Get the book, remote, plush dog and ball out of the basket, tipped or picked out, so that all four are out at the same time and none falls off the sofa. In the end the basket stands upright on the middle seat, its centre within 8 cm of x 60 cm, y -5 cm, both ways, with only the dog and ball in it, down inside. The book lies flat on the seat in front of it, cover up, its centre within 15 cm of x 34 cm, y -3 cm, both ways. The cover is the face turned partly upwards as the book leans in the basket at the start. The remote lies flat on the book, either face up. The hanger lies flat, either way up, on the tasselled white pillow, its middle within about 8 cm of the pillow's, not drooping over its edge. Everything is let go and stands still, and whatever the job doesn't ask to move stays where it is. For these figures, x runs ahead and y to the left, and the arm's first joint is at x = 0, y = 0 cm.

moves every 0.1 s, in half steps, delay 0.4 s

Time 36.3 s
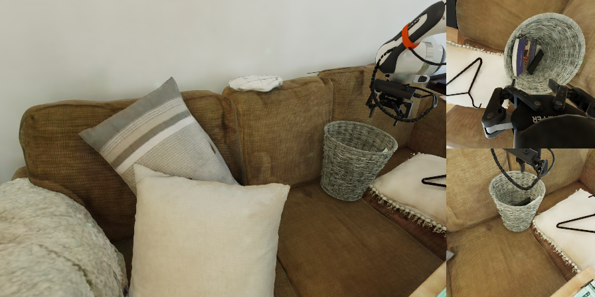C534 R658628486500600500428500570088e647499386

R495602472463506489500
R498594486472504490500
R501584496479502494500
R501574502486500496500
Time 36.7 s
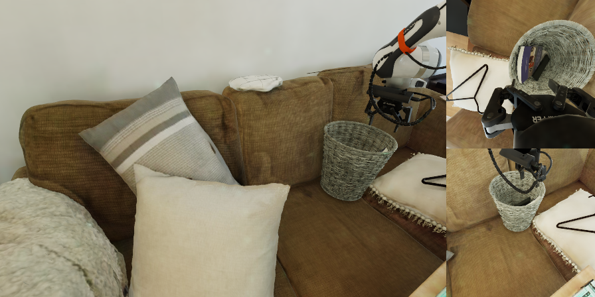C534 R657636478503599487430512571088e646503389

R501570504491500499500
R499564504494500500500
R497562505
R494560506
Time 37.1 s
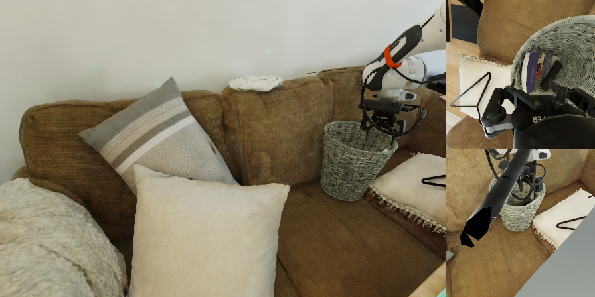C534 R657648474506597476432522570088e644511394

R492558507
R490554508
R488552508
R489542510
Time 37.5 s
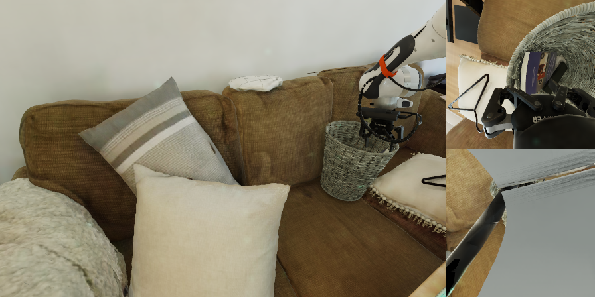C534 R657654473508596474432525569088e643515396

R489534510
R490528509
R490524509
R490524509
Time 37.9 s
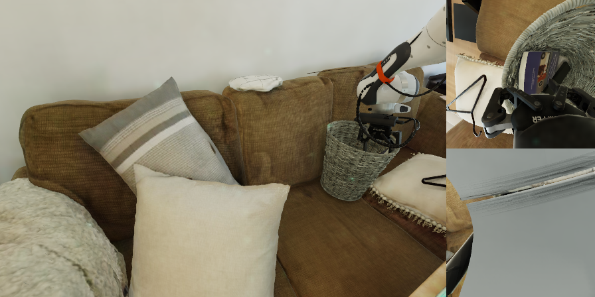C534 R657658472509596474432525569088e643518397

R490524509
R490524509
R490524509
R490524509
R492522507
R495516504
R499508503
